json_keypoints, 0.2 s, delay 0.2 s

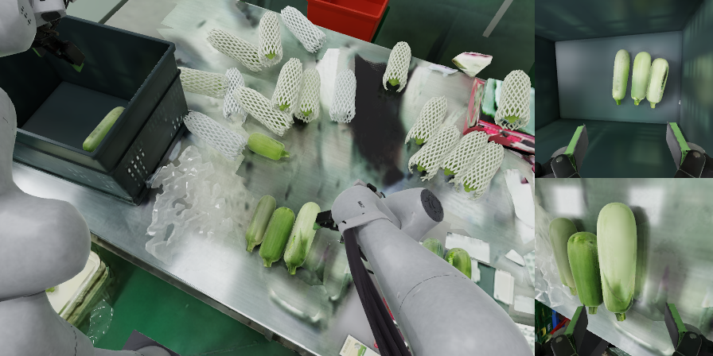R 517 -25 130, -4 46 -89, 10 -88 -46, 87. L 533 715 444, 25 22 -94, 10 -97 -20, 88. Camera 160 -5 1032, 43 20 -88, 42 -91 0
{"right": {"points": [522.2, -79.5, 236.4, 511.8, 22.5, 154.1, 522.7, -72.2, 105.1]}, "left": {"points": [502.4, 687.9, 557.1, 538.5, 662.4, 433.3, 527.5, 767.1, 455.2]}}

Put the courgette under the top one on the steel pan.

{"right": {"points": [531.4, -45.6, 200.4, 522.1, 57.2, 118.8, 529.7, -37.8, 69.1]}}
